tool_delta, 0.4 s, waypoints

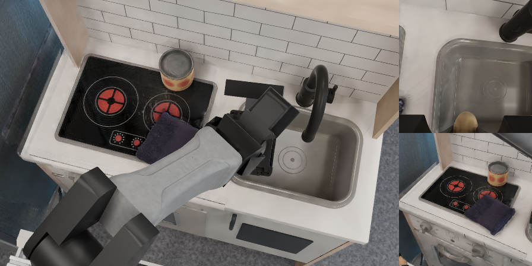R 93 856 263, 21 90 39, 97 -14 -20, 27. Camera 874, 0 94 35, 100 0 0

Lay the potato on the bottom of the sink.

R509521541498504495490
